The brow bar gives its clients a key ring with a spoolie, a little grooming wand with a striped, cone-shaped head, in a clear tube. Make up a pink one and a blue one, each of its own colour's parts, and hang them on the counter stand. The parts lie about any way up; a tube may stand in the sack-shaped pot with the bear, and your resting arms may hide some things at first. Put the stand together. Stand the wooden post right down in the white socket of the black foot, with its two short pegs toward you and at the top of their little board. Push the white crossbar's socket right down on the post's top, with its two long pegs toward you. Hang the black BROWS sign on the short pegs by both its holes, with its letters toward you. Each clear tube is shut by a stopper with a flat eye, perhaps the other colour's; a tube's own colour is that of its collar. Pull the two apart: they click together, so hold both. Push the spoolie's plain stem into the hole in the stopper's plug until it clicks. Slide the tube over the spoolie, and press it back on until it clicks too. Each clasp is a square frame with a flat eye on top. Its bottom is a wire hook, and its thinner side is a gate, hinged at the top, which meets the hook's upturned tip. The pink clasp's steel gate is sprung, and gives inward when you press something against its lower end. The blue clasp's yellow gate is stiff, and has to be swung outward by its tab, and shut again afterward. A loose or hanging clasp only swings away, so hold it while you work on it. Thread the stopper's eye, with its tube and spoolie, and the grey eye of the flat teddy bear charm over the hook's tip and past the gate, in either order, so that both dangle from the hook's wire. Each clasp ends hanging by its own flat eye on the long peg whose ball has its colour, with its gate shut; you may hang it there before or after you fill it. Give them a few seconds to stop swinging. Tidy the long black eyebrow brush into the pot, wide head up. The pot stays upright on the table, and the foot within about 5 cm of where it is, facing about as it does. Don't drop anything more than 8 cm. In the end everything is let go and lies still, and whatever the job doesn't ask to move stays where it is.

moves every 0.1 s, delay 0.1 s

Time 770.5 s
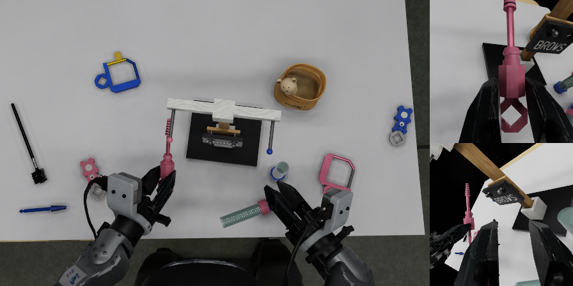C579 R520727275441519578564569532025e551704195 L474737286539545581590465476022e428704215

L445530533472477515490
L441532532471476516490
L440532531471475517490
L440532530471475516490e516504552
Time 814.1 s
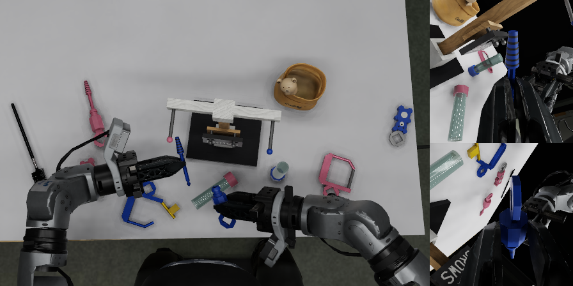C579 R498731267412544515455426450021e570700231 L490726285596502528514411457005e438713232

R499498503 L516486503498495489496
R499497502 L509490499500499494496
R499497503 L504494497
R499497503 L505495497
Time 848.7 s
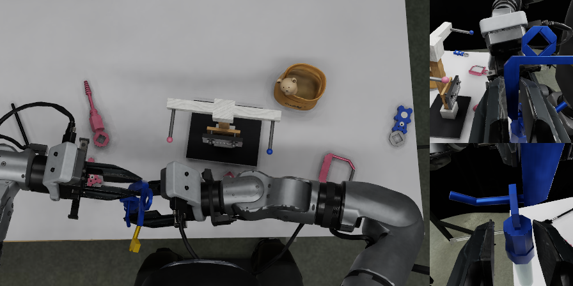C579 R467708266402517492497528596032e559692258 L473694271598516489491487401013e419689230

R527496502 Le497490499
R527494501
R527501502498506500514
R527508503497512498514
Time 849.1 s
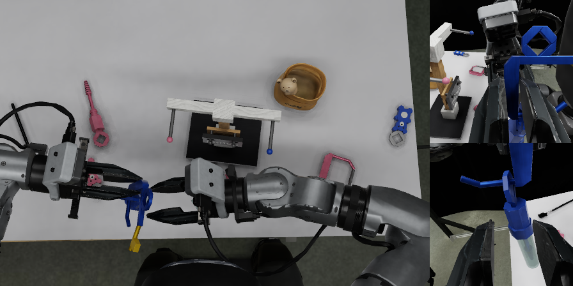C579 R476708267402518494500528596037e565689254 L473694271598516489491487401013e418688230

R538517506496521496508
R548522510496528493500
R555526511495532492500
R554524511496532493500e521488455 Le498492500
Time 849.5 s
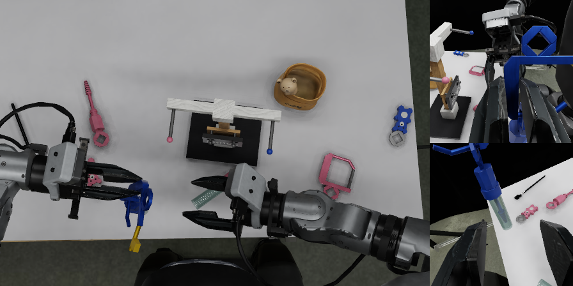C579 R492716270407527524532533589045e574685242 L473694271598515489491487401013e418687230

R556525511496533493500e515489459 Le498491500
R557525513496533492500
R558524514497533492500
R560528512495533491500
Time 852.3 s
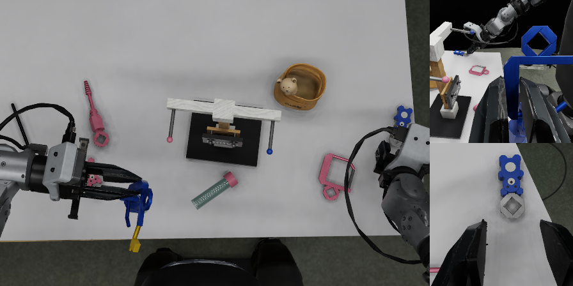C579 R579753295520577560594502466045e577686233 L473694271598516489491487401013e417684230

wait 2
R502506504
R504511508
R505513510500499500500
R504512507
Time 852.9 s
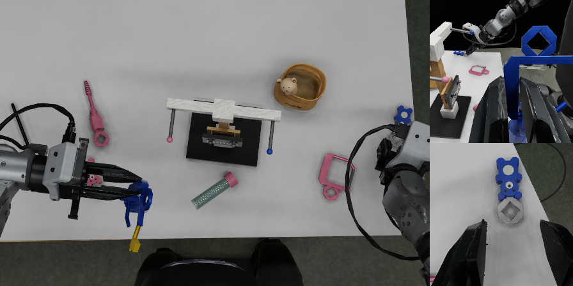C579 R581755297521577561594502466045e576688235 L473694271598516489491487401013e417684230

R502510504
R501508504
R499507505
R499507506
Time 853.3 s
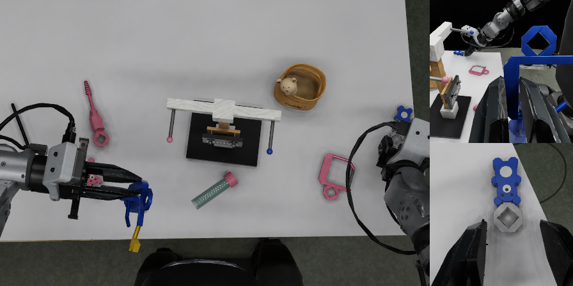C579 R582758299521577560594502466045e574690236 L473694271598516489491487401013e417684230

R499508506e494510503
R500507505e494510503
R500503504
R500500502
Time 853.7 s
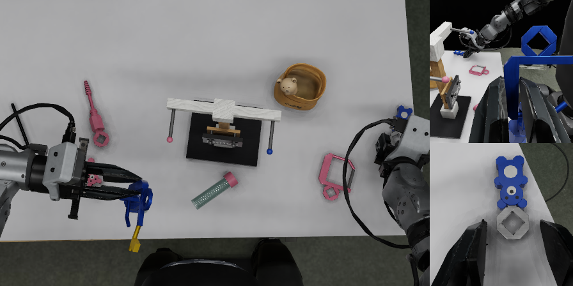C579 R583760300521577560594501466045e573693237 L473694271598516489491487401013e417684230

R498500502500499500460
R497501501500499500460
R497501501500499501468
R496501501500499501473
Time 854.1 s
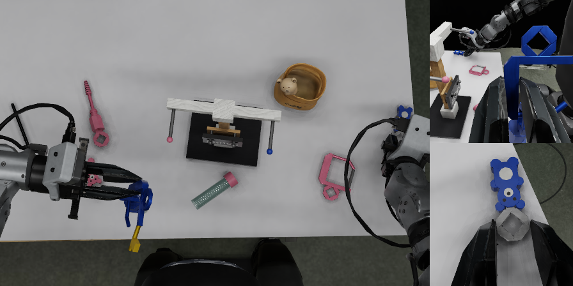C579 R583760300521577560594501467028e573693238 L473694271598516489491487401013e417684230

R497501501500499501473
R498501500500499500473
hold
hold
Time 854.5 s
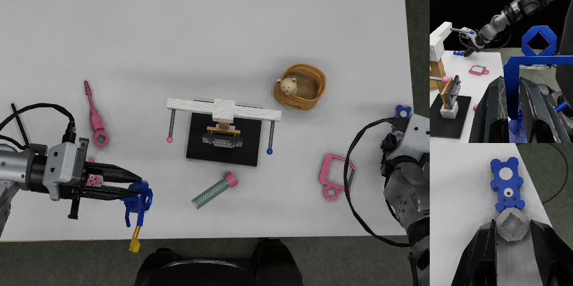C579 R583760301520577561594501467028e573693238 L473694271598516489491487401013e417684230

hold
hold
R500484500
R500468499
R496471491500502501490
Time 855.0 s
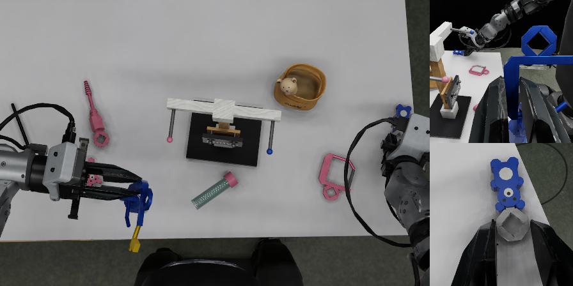C579 R583756300520577560595500469028e574691236 L473694271598516489491487401013e417684230

R491484485501504501490
R482495473502506502490
R481495465503507501490e504501468
R478493461504508500490e503502465
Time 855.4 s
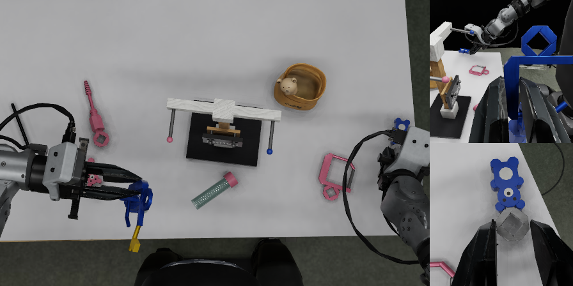C579 R577755286523580555592500462028e577687227 L473694271598516489491487401013e417684230

R476490464505507500490
R476489466506507499490
R475493462504507500490
R479495468504505500490
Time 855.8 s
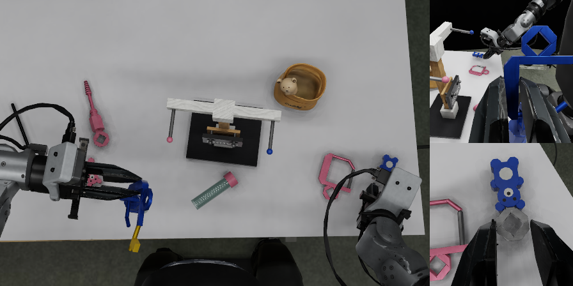C579 R570754273528578556589500455028e577688218 L473694271598516489491487401013e417684230

R483496473503504500490
R490506486
R494517493
R500519496
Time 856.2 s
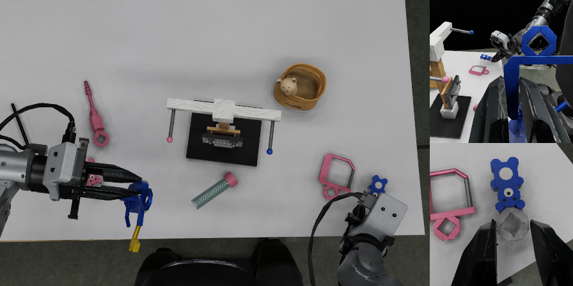C579 R565756267530577557587502452028e575691213 L473694271598516489491487401013e417684230

R502515496
R501507497
R499504497
R499501497
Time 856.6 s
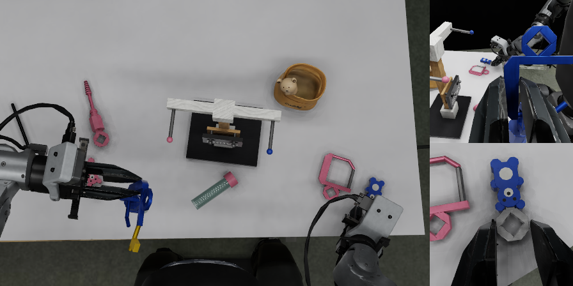C579 R566760267530577557588501452028e573694213 L473694271598516489491487401013e417684230

R499501497
R499500498
R499500498
R499500498
R499500498
R499500498
hold
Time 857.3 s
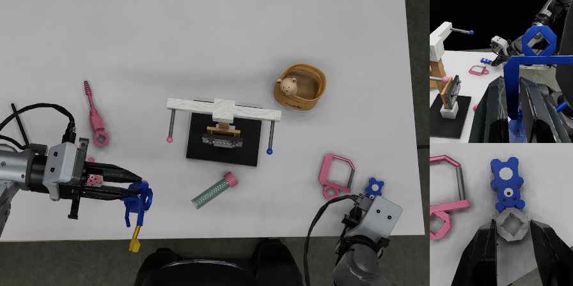C579 R566760267530577557588501452028e573694213 L473694271598516489491487401013e417684230

hold
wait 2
R501500500500500500516
R501500500500500500516
R501500500500500500514
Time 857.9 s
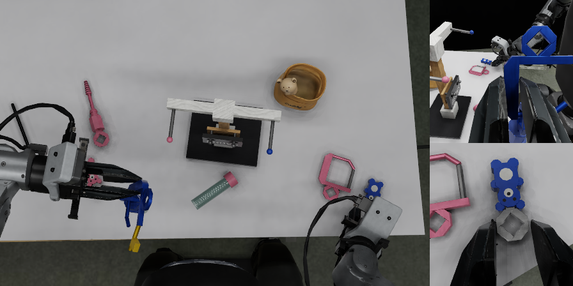C579 R566760266530577557588501452041e573694213 L473694271598516489491487401013e417684230

hold
R498493495
R496485490
R493479487
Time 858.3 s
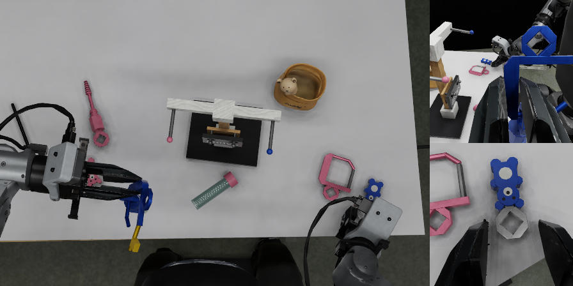C579 R565758264530577556588501452042e574692212 L473694271598516489491487401013e417684230

R492477489
R492481497504494499500
R494486504506488497500
R494488509510479495500
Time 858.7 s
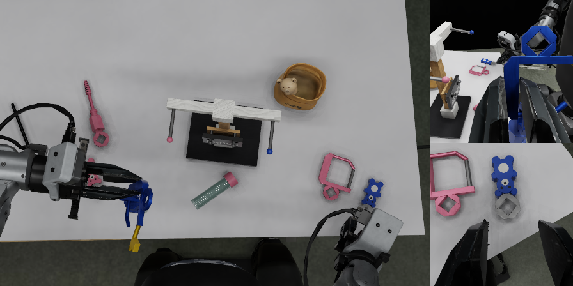C579 R563751262528575560590500457042e576687209 L473694271598516489491487401013e417684230

R492489509512472494500
R493488509514468492500
R492488510514466491500
R492488509514466491500
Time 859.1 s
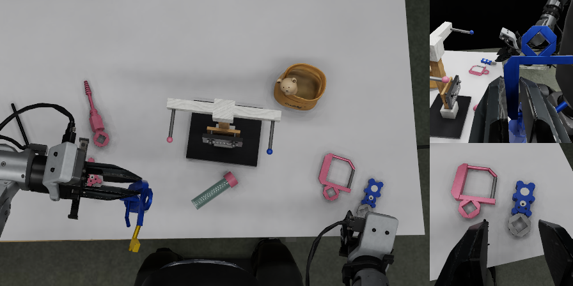C579 R561747266509563577600497491042e577683209 L473694271598516489491487401013e417684230

R492488508513466492500
R492488507513466492500e500498498
R493488507514466491500e500501499
R494487509515467491500
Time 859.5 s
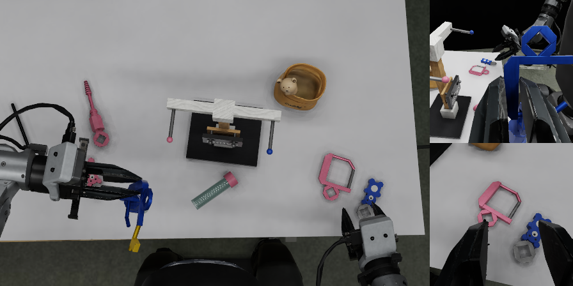C579 R557743269480550584595487530042e578681210 L473694271598516489491487401013e417684230

R495488509514467491500
R495489508513467491500
R497491506512468489500
R500495504509468487500
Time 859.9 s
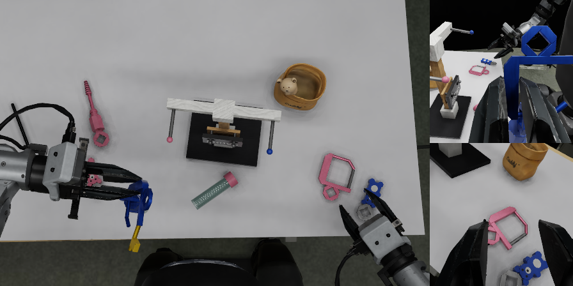C579 R554739272450540577573471562042e578684214 L473694271598516489491487401013e417684230

R503497502507468485500
R506502500503469483500
R508505498501470481500
R511509496499472478500
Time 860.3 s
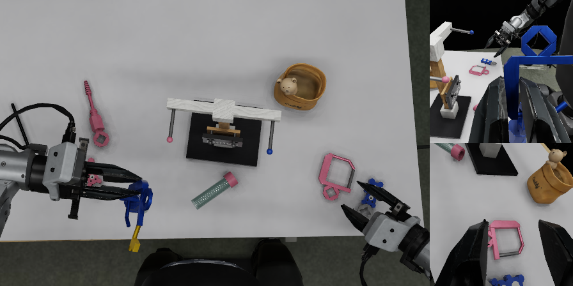C579 R553738273431546555537456582042e578686221 L473694271598516489491487401013e417684230

R513511495498473476500
R515512495497474475500
R515512495496474475500
R516512495496474474500
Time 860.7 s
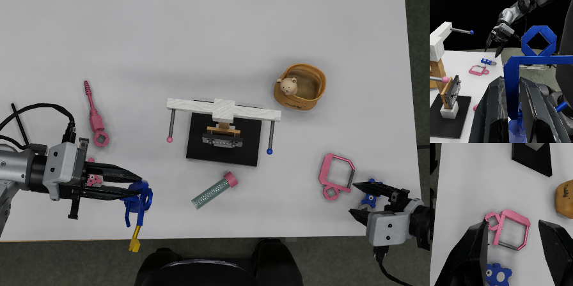C579 R555742271431566529494454589042e578685228 L473694271598516489491487401013e417684230

R516512495497474474500
R516512496497474474500
R515511498497474474500
R515510499497475474500
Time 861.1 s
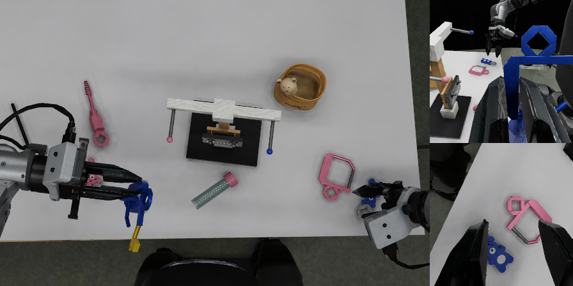C579 R559746268448585505452466581042e578683233 L473694271598516489491487401013e417684230

R515510499498475475500e498500510
R515509499498474475500e497503509
R514508503499474475500
R511505506501479480500
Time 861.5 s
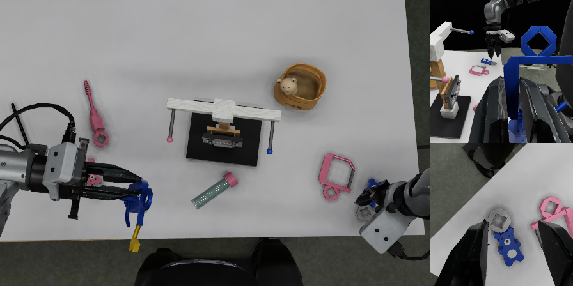C579 R563750266476596487421488560042e577683237 L473694271598516489491487401013e417684230

R509504506501484484500
R505501504501491491500
R502499506501497496500
R501498507
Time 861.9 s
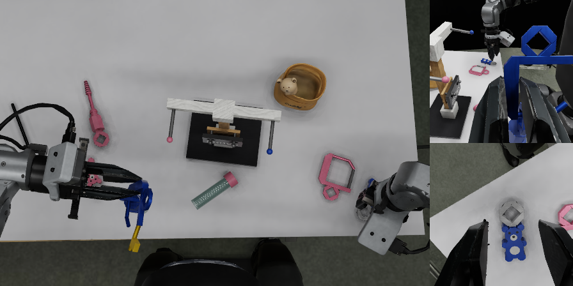C579 R565752265491598484412500547042e576684238 L473694271598516489491487401013e417684230

R501497507
R500497507
R500497506
R500497506
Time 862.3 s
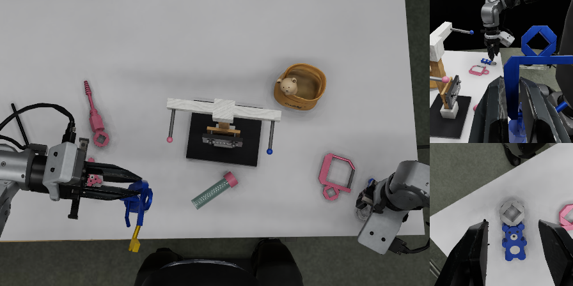C579 R565752266492598484412500547042e576684239 L473694271598516489491487401013e417684230

R500498504
R500499503
hold
hold
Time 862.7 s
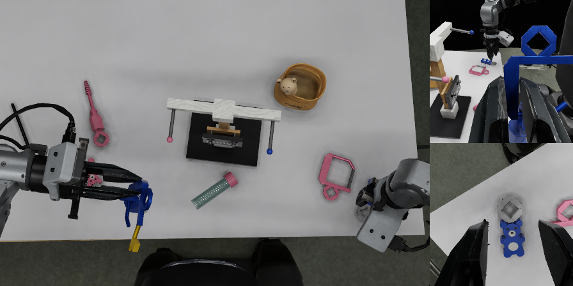C579 R565752267491598485412500548042e576684239 L473694271598516489491487401013e417684230

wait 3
R500507500500497500500
R500512499500494500500
R501516497500492499500
R502515495499493499500
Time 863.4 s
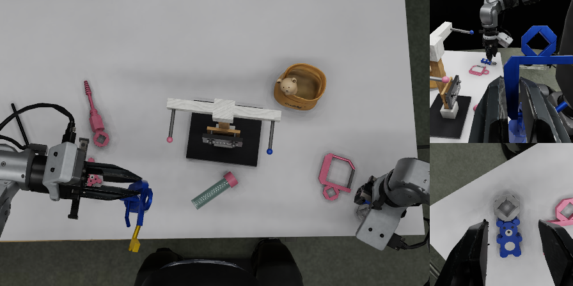C579 R565754268492599486410499544042e575685240 L473694271598516489491487401013e417684230

R501511496499495499500
R501510496499496499500
R500510495
R499511495
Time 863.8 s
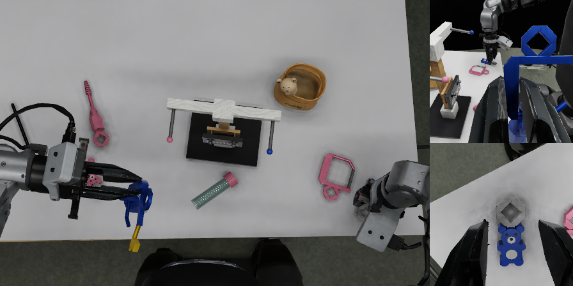C579 R565757267493599486409499541042e574687241 L473694271598516489491487401013e417684230

R500510495
R501509495
R501506496
R500504496
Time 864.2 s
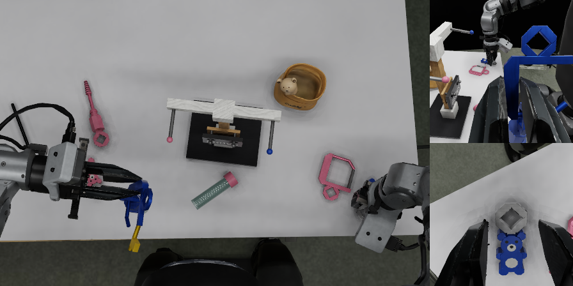C579 R565760267493599486409499541042e574688241 L473694271598516489491487401013e417684230

R500503496499499500460
R500502497499499500460
R500502496499499500471
R500502496498499500473
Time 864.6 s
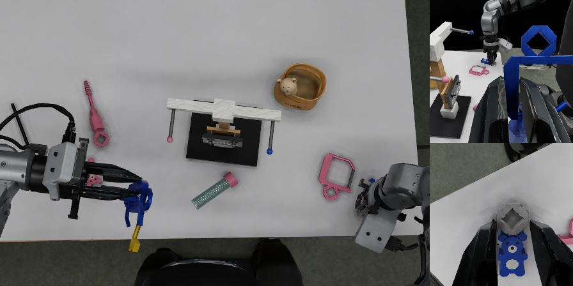C579 R565760267493599486409499540027e574689241 L473694271598516489491487401013e417684230

R500502497499499500473
R499502496499499500473
R499502497
R500502497
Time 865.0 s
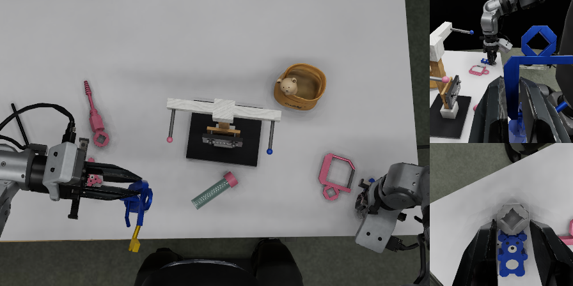C579 R565760267493599486408499540027e574688241 L473694271598516489491487401013e417684230

R500502497
R499502497
R499502497
R500502497
R499502497
R499502497
R500485499 L500503503500496499490
R500468500 L500505505501493499490
R486467499500503505490 L500509510502487497490
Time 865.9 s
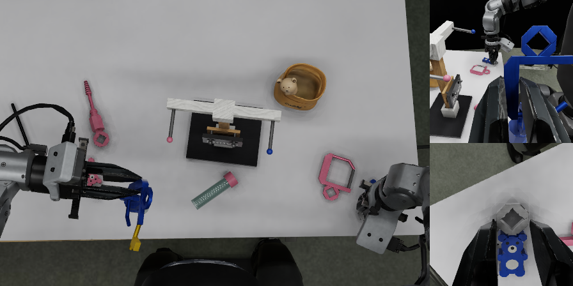C579 R566756266495599484408501539027e575687240 L473695272599515493495486401013e417684229

R472476500501506510490 L501511513504484497490
R452482495499511516490 L501513515504482496490
R441479495498515519490 L501512515504481497490
R432476494498517522490 L501512513504481497490
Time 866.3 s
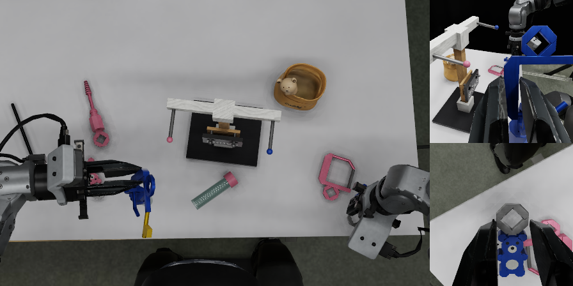C579 R554750263479596483413490549027e577684236 L473700277598511515516488402013e418687224

R430475493498518523490 L501511511504481497490
R432474495496520523490 L501510509505481497490
R432473498494522523490 L501509508505481497490
R435472504491526523490 L501508506505481497490
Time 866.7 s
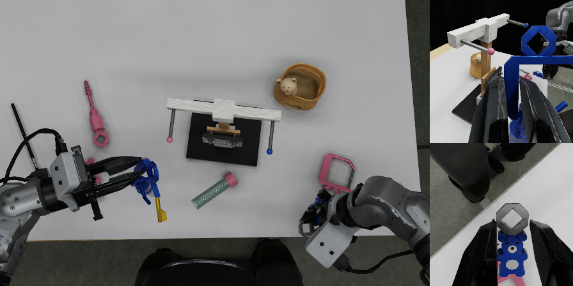C579 R531743259452586485432473568027e577686232 L472705281592507539539490409013e420692218

R440472506489527523490 L501508504504481496490
R449473510486529521490 L501508502504481496490
R456475513484529520490 L502507500504482497490
R461476515483529519490 L503507498504482497490
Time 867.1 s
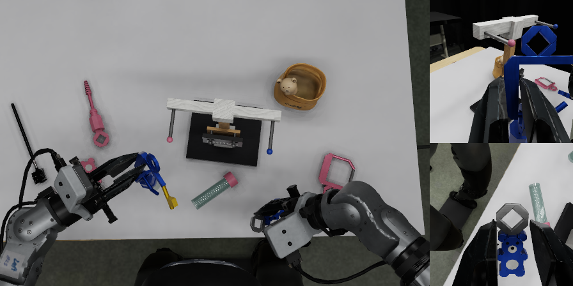C579 R512735262428569494466473590027e575692230 L471709283580502560560491421013e424697210

R464476516482528519490 L503507497503482497490e521517476
R465476515482528518490e484525495 L503507497503482496490e524518476
R466476515482528518490e480528495 L504507496503482497490
R466475517483528518490 L504508495503483497490
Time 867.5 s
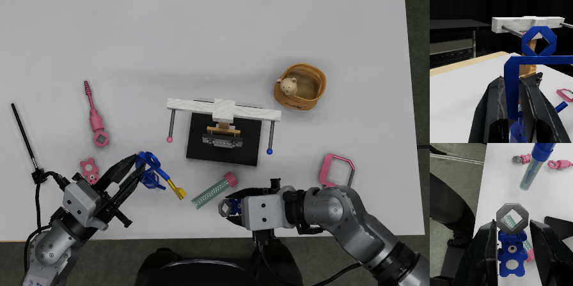C579 R499728268415552508504491599027e569700230 L470712284562497578578490438013e431703203

R466473518483527517490 L505507494504483496490
R471472515488518511490 L505506495504483496490
R477471512494508505490 L505508494503482496490
R489481506 L506506494502486497490
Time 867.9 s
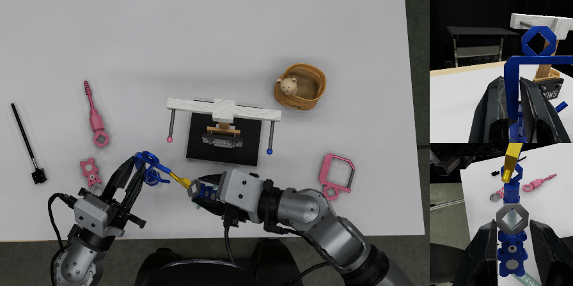C579 R489720274412542523529508595027e561708231 L469714284542491590590489457013e440707198

R494490500 L507504494501490498490
R499496497 L508501495501496499490
R498494498 L508500495
R497493498 L508499495
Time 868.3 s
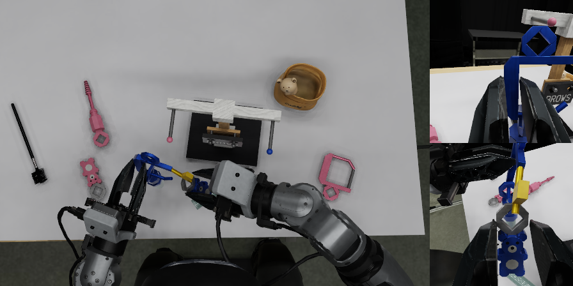C579 R488719275413543523529509595027e559709235 L469716283533490594594489466013e445709196

R497494498 L508498495
R498495499 L507497496
R499497500 L507498496
R499498500 L506497497
